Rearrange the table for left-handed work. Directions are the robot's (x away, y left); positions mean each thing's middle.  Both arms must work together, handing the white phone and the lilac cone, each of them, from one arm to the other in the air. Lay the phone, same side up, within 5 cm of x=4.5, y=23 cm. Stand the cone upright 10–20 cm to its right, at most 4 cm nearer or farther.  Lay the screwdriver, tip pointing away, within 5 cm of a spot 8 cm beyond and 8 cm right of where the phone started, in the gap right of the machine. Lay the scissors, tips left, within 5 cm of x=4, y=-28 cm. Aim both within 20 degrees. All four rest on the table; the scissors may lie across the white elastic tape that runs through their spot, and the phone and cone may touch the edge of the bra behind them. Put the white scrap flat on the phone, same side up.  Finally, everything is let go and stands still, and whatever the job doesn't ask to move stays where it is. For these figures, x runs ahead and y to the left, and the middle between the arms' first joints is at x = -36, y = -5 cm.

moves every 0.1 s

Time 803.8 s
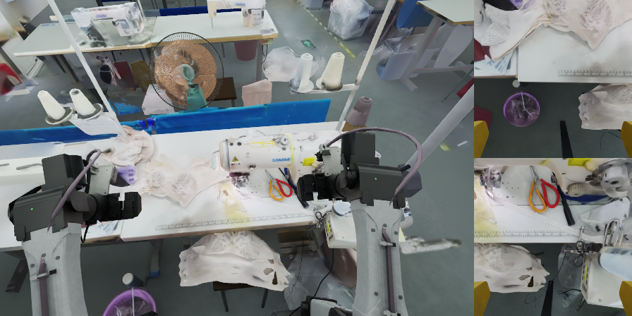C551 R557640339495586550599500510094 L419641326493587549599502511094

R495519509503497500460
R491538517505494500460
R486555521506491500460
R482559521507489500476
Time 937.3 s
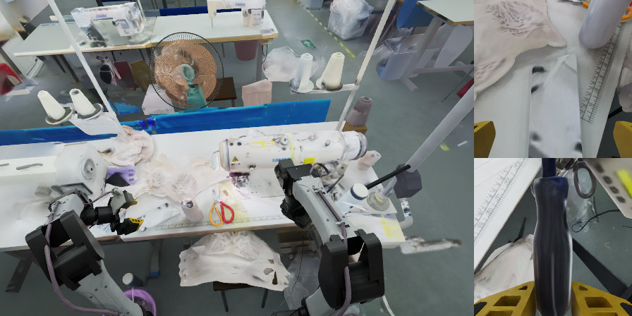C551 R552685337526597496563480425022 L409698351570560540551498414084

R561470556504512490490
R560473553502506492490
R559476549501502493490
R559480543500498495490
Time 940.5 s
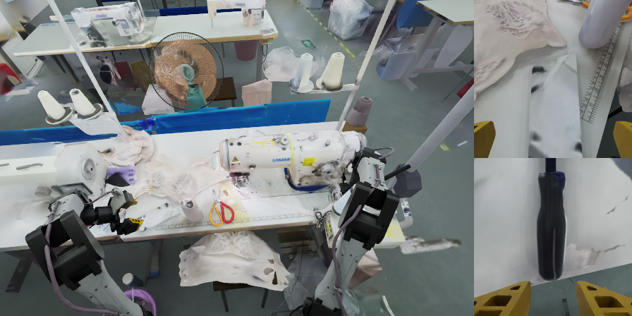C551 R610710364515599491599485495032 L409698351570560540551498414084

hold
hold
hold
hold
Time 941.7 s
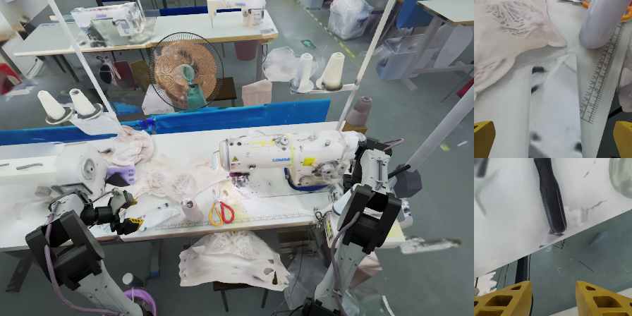C551 R605694362515598492593483469031 L409698351570560540551498414084

R478447518518538488500
R479452516517540487500
R489460511514530490500
R498467508512520492500
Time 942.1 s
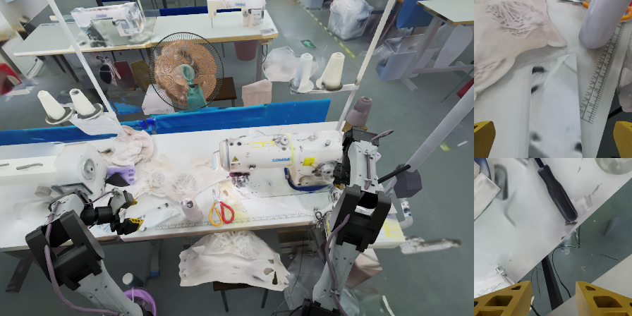C551 R597686365522597493578479441031 L409698351570560540551498414084

R504473505510512494500
R504476503508507495500
R504476503508504496500
R503476504508503496500
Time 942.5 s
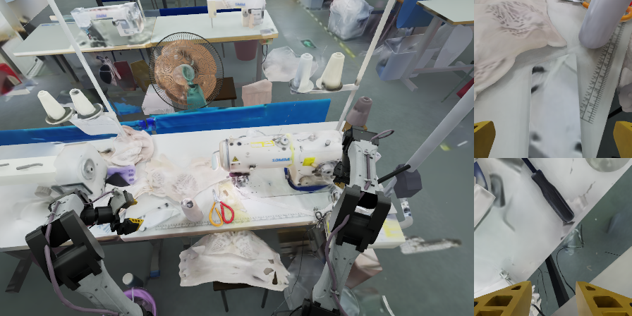C551 R598685366524597494573478436031 L409698351570560540551498414084

R502478503507502497500
R502485502504501498500
R501494501
hold
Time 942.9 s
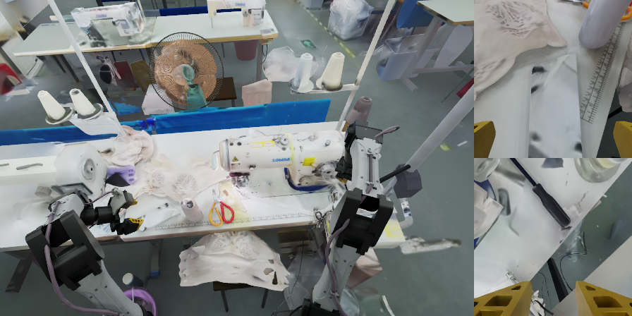C551 R599679366526596500572480433031 L409698351570560540551498414084

R500504500
R500504500
R500504499
R499504499
R499503499
R500503499
R500503500
R500503500
R500503500
R480497500501499500510
R461491500502498499510
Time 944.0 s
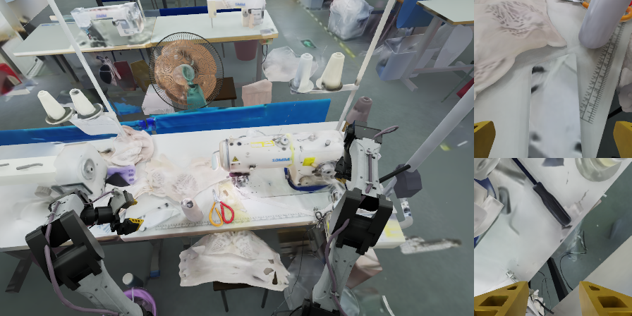C551 R596680366526596499572480434038 L409698351570560540551498414084

R442488498503496499505
R435482497506496498500
R432486491508494498500
R430493488509493499500
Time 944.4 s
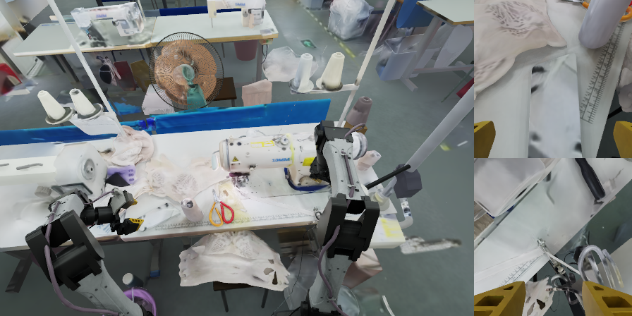C551 R574677365527596505579481441040 L409698351570560540551498414084

R427502485507489500500
R426508483507487500500
R427514482506485500500
R428517481506483500500
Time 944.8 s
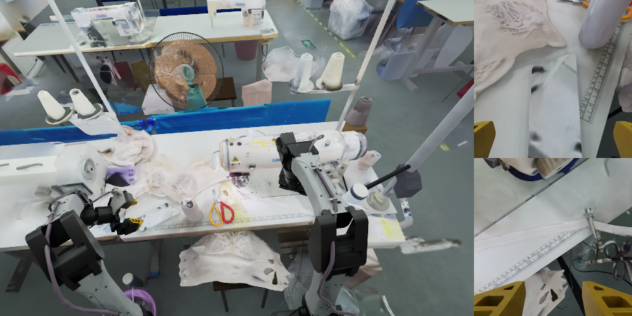C551 R547680361525595517589485457040 L409698351570560540551498414084

R429521482505481500500
R430523482505480501500
R431525484503479501500
R433526485502478501500
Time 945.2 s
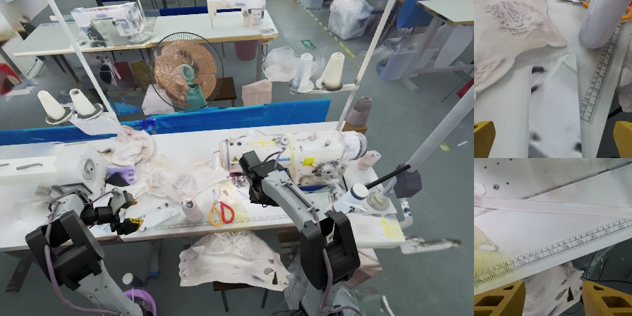C551 R522688356517595528597488481040 L409698351570560540551498414084

R433528490500476501500
R434534493497475500500
R433542496494473499500
R430542500493471500500
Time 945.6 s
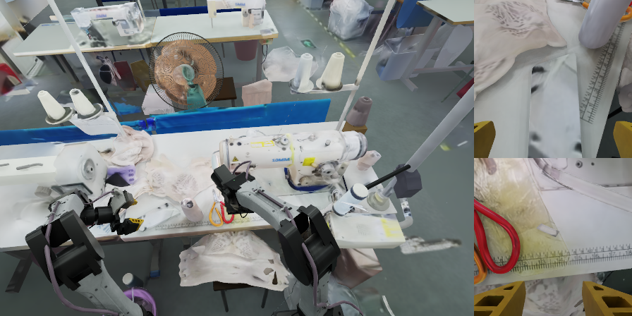C551 R500699354510595529599487507040 L409698351570560540551498414084

R432533506494472502500
R437527509494474503500
R458517506495482503500
R476510503497489503500
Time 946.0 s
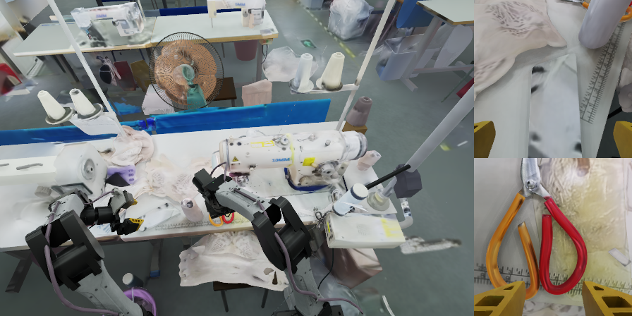C551 R485707356503597525595489530040 L409698351570560540551498414084

R488503500498494503500
R490502501499496502500
R491502501500497502500
R492502501500498502500
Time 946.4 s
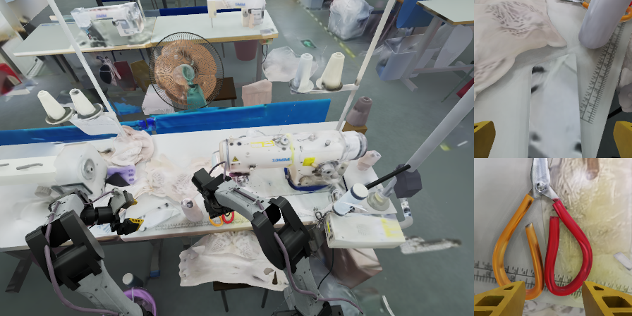C551 R483707356501597525594491532040 L409698351570560540551498414084

R494504500
R495503500
R497502500
R498500500
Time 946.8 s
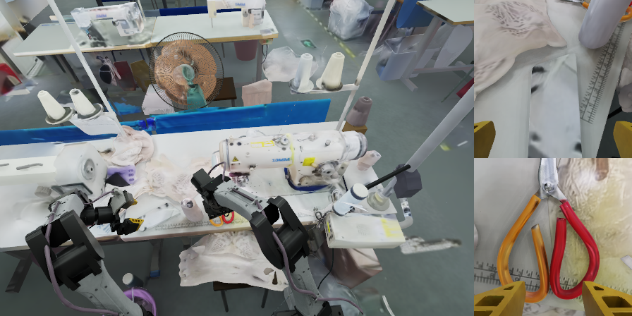C551 R482708356500597524594492534040 L409698351570560540551498414084

hold
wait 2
R500507503
R500515506
R502521505
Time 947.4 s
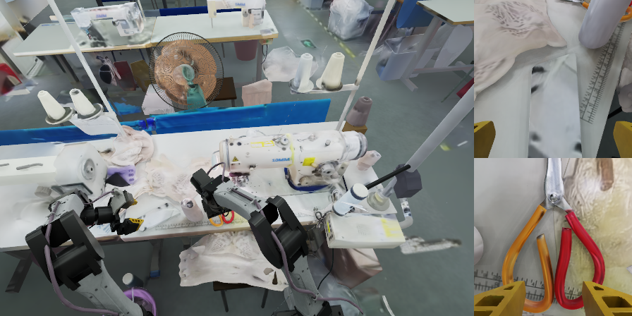C551 R480709358498596526594493534040 L409698351570560540551498414084

R505524503498500498500
R507522500497500498500
R508521497497500498500
R509519495497500497500
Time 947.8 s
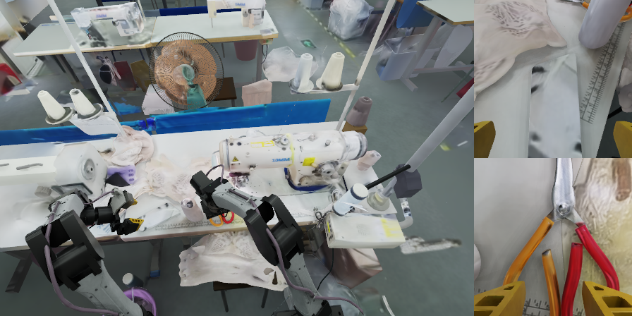C551 R479713360497596527594493535040 L409698351570560540551498414084

R511519494497500497500
R512517494497501497500
R512514493496501497500
R511512493496501497500
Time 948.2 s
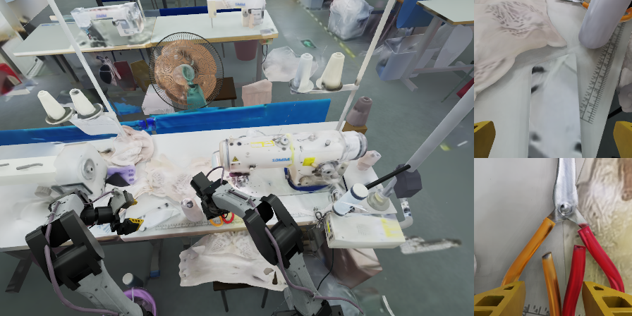C551 R479715359496596527593494535040 L409698351570560540551498414084

R511512494497501497500
R511511494497501497500
R511511494497501497500
R509509495497501497500
R507505498
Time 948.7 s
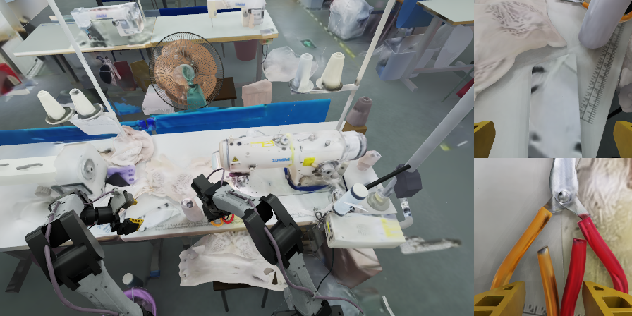C551 R480717358498597525593493535040 L409698351570560540551498414084

R506503499
R505501499
R503501499
hold
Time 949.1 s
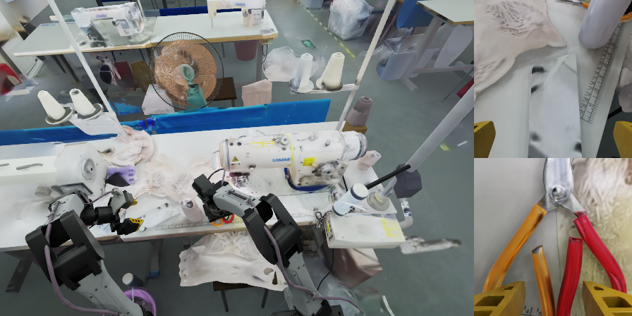C551 R481718358499597524593492535040 L409698351570560540551498414084

hold
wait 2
R501500500500500500468 L500500500500500500461
R501500500500500500468 L500500500500500500461
R501500501500500500483 L500500500500500500483
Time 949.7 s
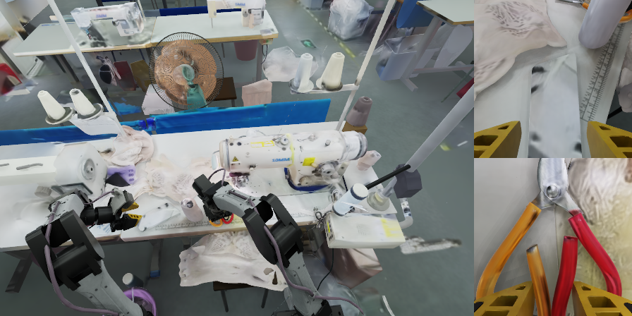C551 R481718358499597524593492535026 L409698351570560540551498414046

R501499501501500500483
R504485497501498500483
R508471493501496499490
R526453493503486499490 L521502490501495501500
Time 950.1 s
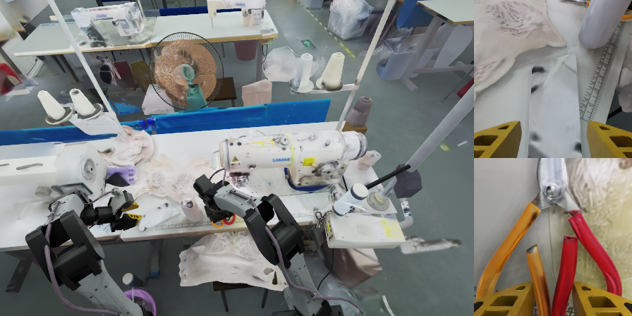C551 R484717355502598521592490537026 L410698350569560541552499415046

R539438496506477500490 L542503480502491501500
R551434506510468502490 L562500470501486499500
R555439512512460502490 L571498468499483496500
R553456512511457500490 L574502466496480493500
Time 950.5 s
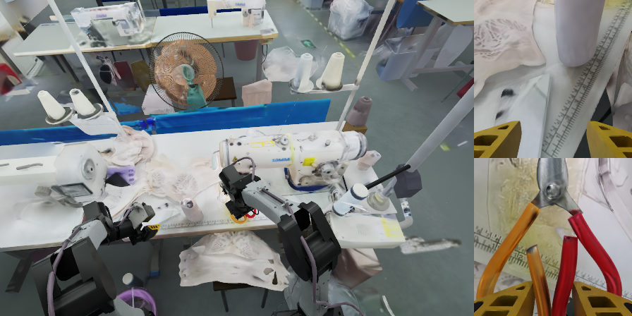C551 R505702355498597525580487558026 L429698342560558556559515421046

R549469511510456499490 L573508466493478491500
R548477512510454499490 L570514469489476491500
R551479514510452499490 L566518473487474491500
R556484517512449499490 L560521484487472493500
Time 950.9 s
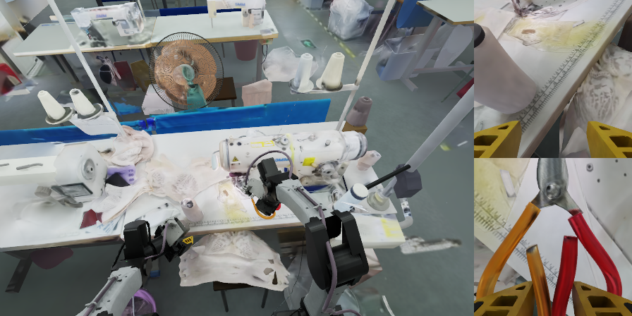C551 R528700358491596525554483583026 L459698330558552563567515427046

R557490519513447499490 L554524494488469495500
R550500518513449499490 L546525510488467497500
R542508519513451500490 L539526522490466499500
R525520515510459500490 L532524539492468501500
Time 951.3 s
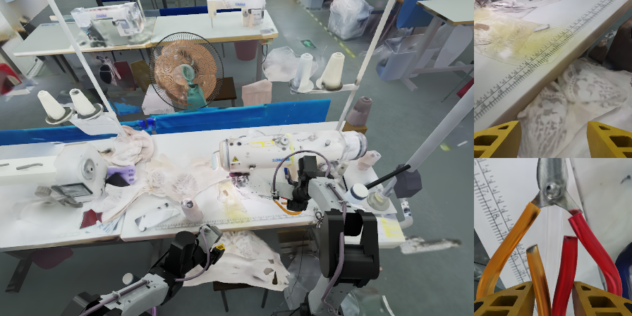C551 R550704363482595526517477596026 L482707328550559563576504436046

R514525513508467501490 L534512555497472500500
R502519511508477502490 L536504569500476499500
R497516509506484503490 L539506571499481498500
R495512507505490503490 L534507566499485499500
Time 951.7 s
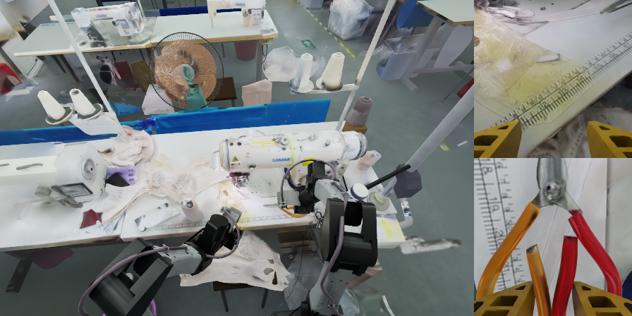C551 R555713364478594525497474596026 L497711346539562568586500449046

R494509507504493503490 L529508558499488499500
R494503506504495503490 L516506538500491500500
R494498507504497503490 L507503522502493501500
R494495508504498503490 L500502512502495502500
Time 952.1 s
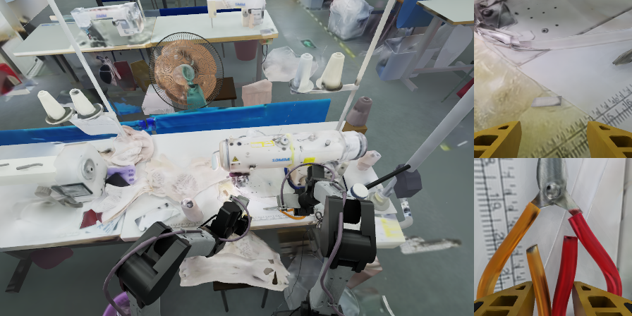C551 R555716364477594524493474596026 L502713356537563568589497454046

R494494508504498503490 L499502510502495502500
R494494508504498503490 L500502510502496502500
R494494508504498503490 L500502510502496502500
R495495506503498503490 L499502508502497502500
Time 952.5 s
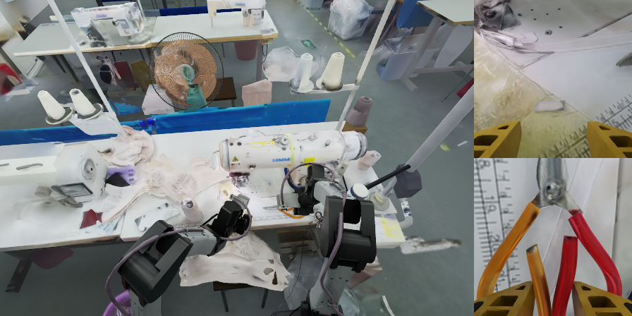C551 R554716365476594526493472596026 L502713357535563569590498456046

R496495505502499502490 L499501505502497502500
R498496504 L500500503
R499496504 L501499502
R500497504 L500498501
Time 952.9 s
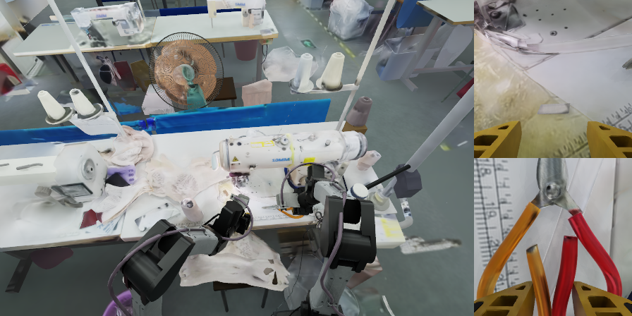C551 R553716365474593526493471596026 L502714358533563571591501458046

R500497504
R500497504
R500497503
R500497503
R500498502
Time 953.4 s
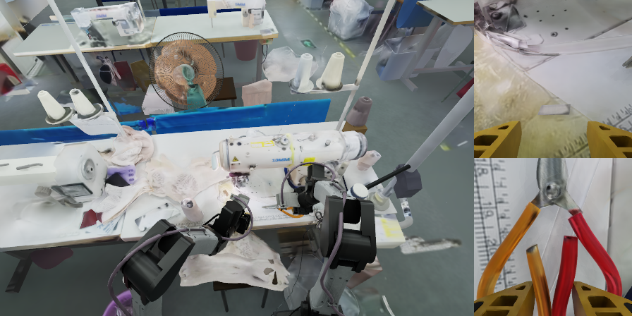C551 R553715366474593526493471595026 L502713358532562571591501458046

R501498502
hold
hold
hold
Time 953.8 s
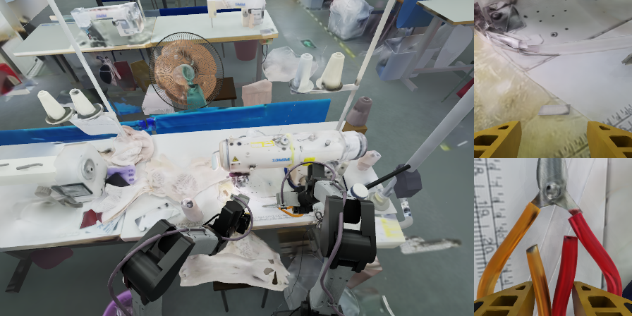C551 R553715366474593527493470595026 L502713358533562571591501458046

hold
R500500499500500500514 L503504507
R500500499500500500512 L505508514
R499486498499501500509 L506511517
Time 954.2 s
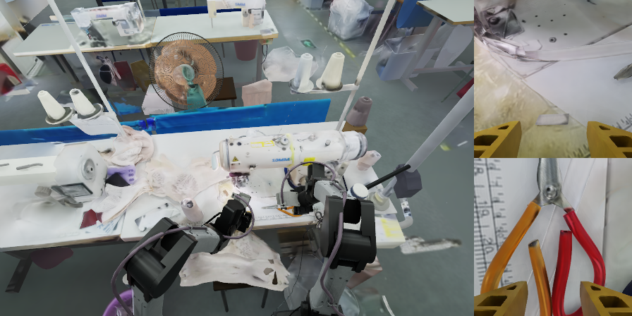C551 R553715366474593527493470595037 L504714360533562572591501458046

R498471497499502501500 L505512515
R492450490496509503500 L503510509
R487434484494517505500 L501509506
R481433479491526507500 L499509503
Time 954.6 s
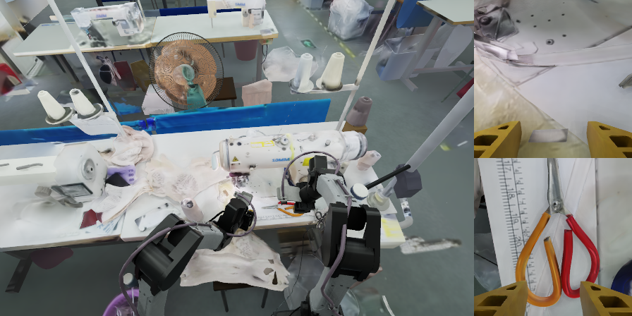C551 R551701361473594521502479598037 L505717363533562572591501458046

R478441476488531509500 L498509503
R478455471485534510500 L498507502
R478463471484535511500 L498506502
R484475481489526508500 L498504502
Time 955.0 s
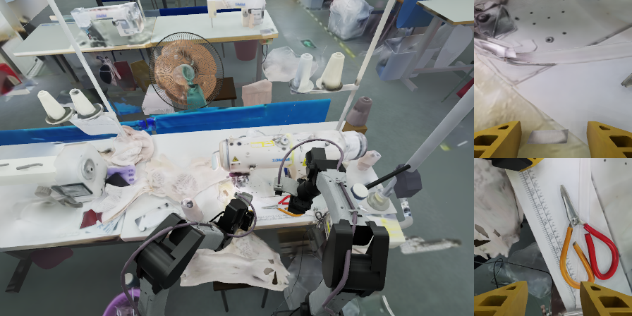C551 R545686352470594514531496595037 L506718363533562572591501458046

R491485492495517505500 L498504502
R496493497498509503500 L498504502
R496496496498505502500 L498504502
R496495496499503501500 L498504502
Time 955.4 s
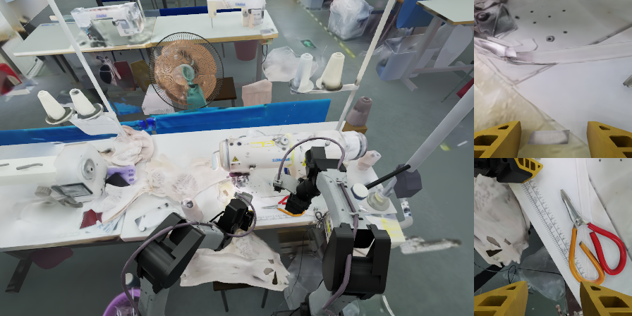C551 R544685351469594514541500591037 L505718363533562572591500458046

R497496496 L498503501
R497496497 L499503500
R498496498 L499503499
R499498498 L499503499
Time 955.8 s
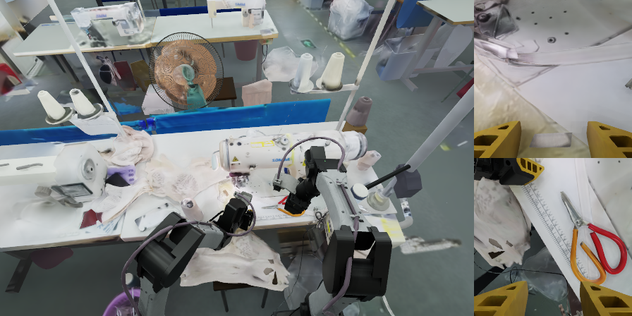C551 R543683351469594515542500591037 L505718363533562571591500458046

L499502499
L499502499
L499502499
L499502499
L499502499
L499502499
L499502499
L499502499500500500478
L499502499500500500478
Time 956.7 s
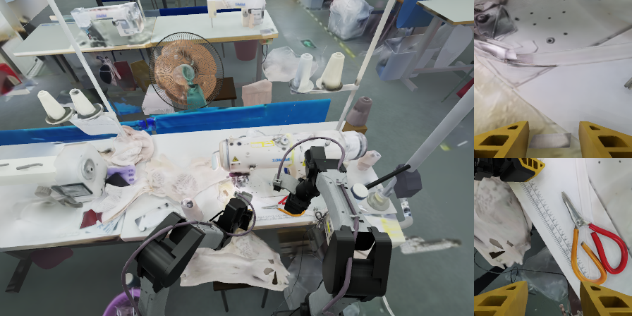C551 R543683351469594514542500591037 L506718364534561571590500457030

L499502499499500500489
L498503499
L498490497
L497477495
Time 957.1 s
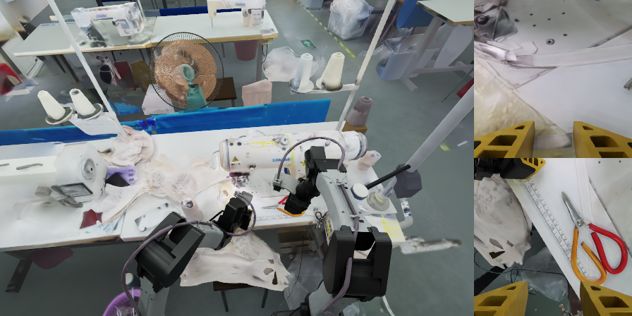C551 R543683351469594514542500591037 L505718363533563571590501457026

L494453489500498501500
L493431486502496500500
L489410484506494498500
L484400485509492497500
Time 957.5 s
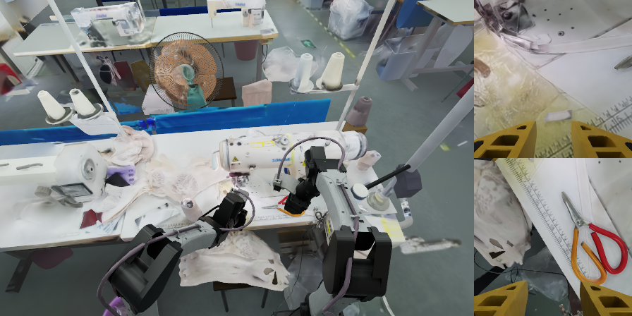C551 R543683351469594514542500591037 L499704356527570566591504459023

L476407484509490497500
L500500500500500500500
L500500500500500500500
L499512494496501503500
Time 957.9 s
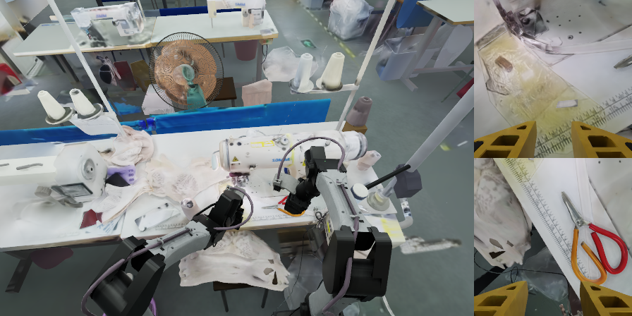C551 R543683351469594514542500591037 L496700353522573565592506462023

L499486493
L503478500505501496500
L503480500505501497500
L503481499504501497500
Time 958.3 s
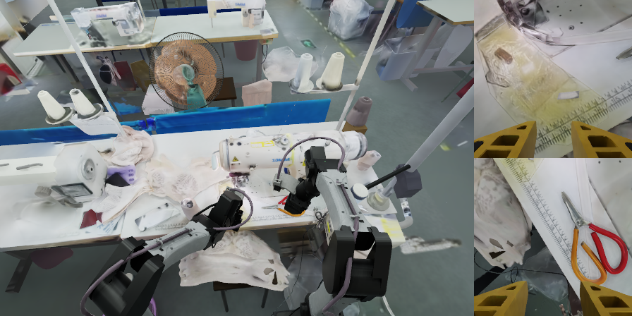C551 R543683351469594514542500591037 L495700353522573564592506461023

L503481500504500497500
L503484499504500497500
L502492499
L501498499
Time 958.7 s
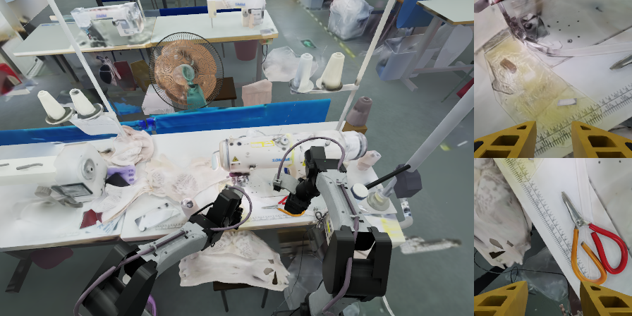C551 R543683351469594514542500591037 L495695353524570567592505462023

hold
hold
hold
hold
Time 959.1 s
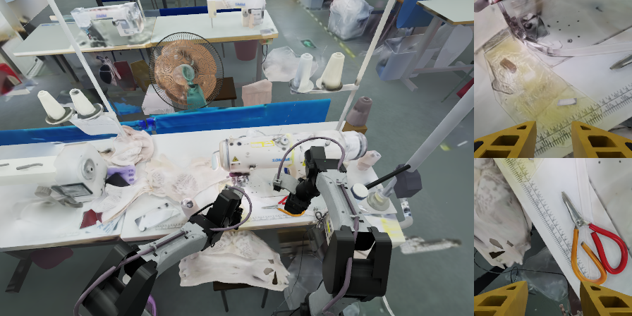C551 R543683351469594514542500591037 L495696353524570567592505462023

hold
hold
hold
L504511504504504497519
L508523508508509493519
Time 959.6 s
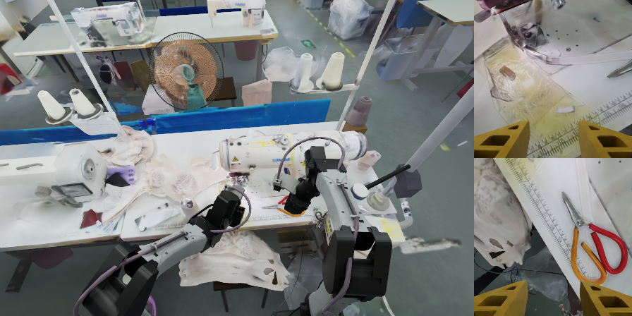C551 R543683351469594514542500591037 L497694355528563572592503461037

L509538508508513493509
L508554504506516496500
L507557502504516498500
L508552501503516499500
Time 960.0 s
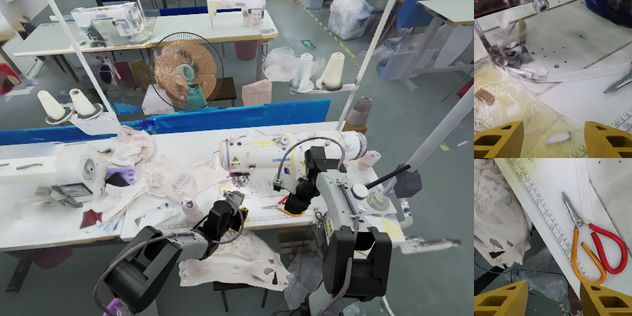C551 R543683351469594514542500591037 L500704359543548577587500451042

L508543502500513500500
L507536502499510501500
L507529503498507502500
L507523505498505502500
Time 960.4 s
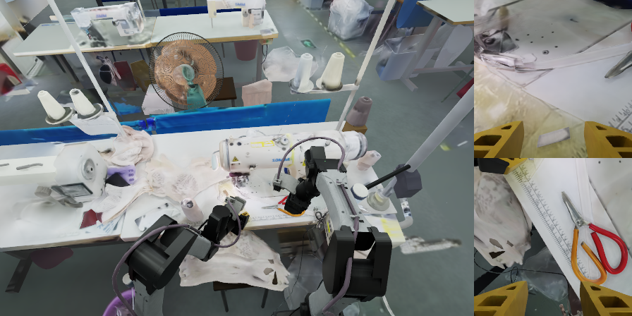C551 R543683351469594514542500591037 L502714359548548573584500445042

L505517506499504501500
L506510508501503500500
L505508507501503500500
L504509507
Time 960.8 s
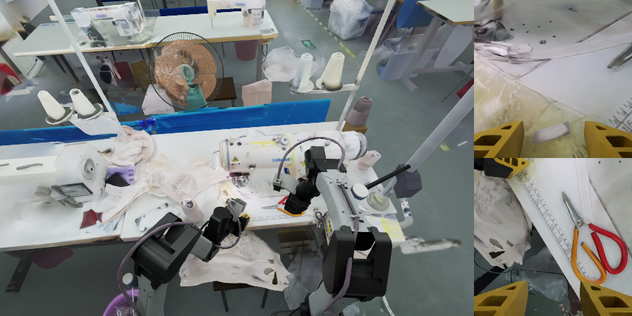C551 R543683351469594514542500591037 L502717359549548573583500445042

L504508506
L504508506
L504506506
L503506506
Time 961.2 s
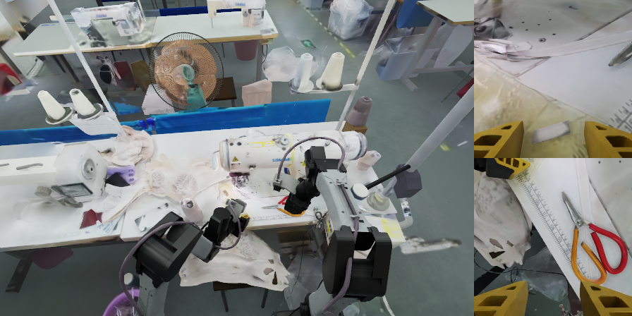C551 R543683351469594514542500591037 L502718359549548573583500444042

L503506506
L503506506
L503506506
L504506506
L502506503
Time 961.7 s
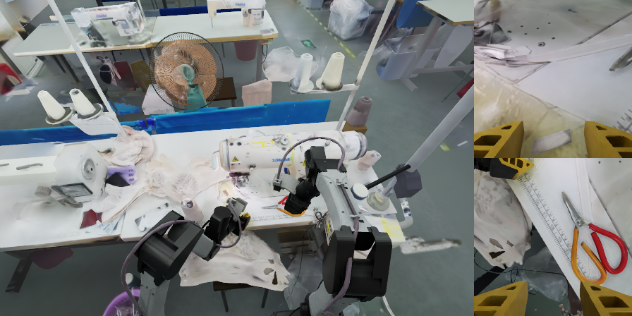C551 R543683351469594514542500591037 L503718361550547573582500443042

L501506501
L499506499
L499505499
L498505498
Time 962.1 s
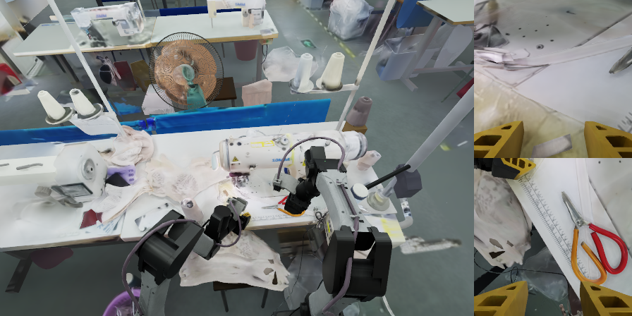C551 R543683351469594514542500591037 L504718361551547572582500442042

L498505498
L499505498
L499505498
L498505498
L498505498
L499505498
L499505498499500501481
L499505498499500501481
